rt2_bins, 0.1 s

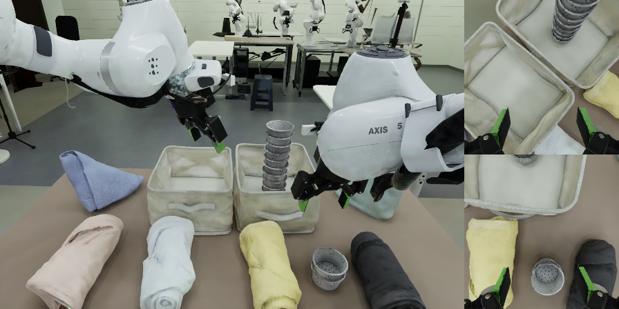R 406 -209 162, 25 4 -97, 18 -98 1, 87. L 537 48 241, 29 -30 -91, -71 -71 0, 86. Camera -103 -22 562, 88 2 -48, 3 -100 2

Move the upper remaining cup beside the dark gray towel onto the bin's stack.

0 120 125 120 128 128 128 0 128 128 128 128 128 128 0
